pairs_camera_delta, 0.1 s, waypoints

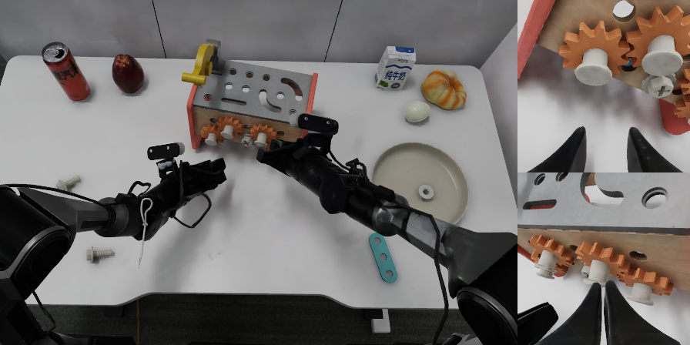R 34 -51 793, -43 -38 82, 87 8 49, 0. L -91 -15 852, 48 -41 77, 82 -10 -56, 26. Camera 851, 3 -41 -91

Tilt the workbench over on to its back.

R: position x=+30 y=+19 z=-8 rotation rx=+4.0 ry=+2.4 rz=+6.9 grip=+28 | L: position x=-20 y=+4 z=+9 rotation rx=+4.9 ry=-7.3 rz=+3.4 grip=-1
